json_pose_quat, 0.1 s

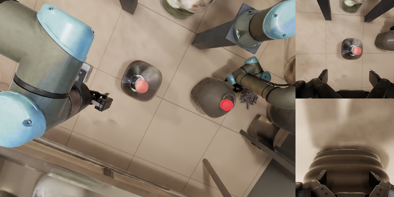R -223 -644 117, -48 24 -85, -44 -90 -1, 88. L -461 170 988, 0 -12 -99, 0 -99 12, 87. Camera -314 85 1531, -18 -14 -97, 43 -90 5
{"right": {"position": [-0.223, -0.644, 0.117], "rotation": [0.067, -0.936, 0.216, 0.269], "gripper": 0.088}, "left": {"position": [-0.461, 0.170, 0.988], "rotation": [0.059, 0.998, 0.000, -0.001], "gripper": 0.087}}

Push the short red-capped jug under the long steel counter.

{"right": {"position": [-0.225, -0.643, 0.118], "rotation": [0.066, -0.936, 0.216, 0.270]}, "left": {"position": [-0.460, 0.170, 0.988], "rotation": [0.058, 0.998, 0.000, -0.001]}}
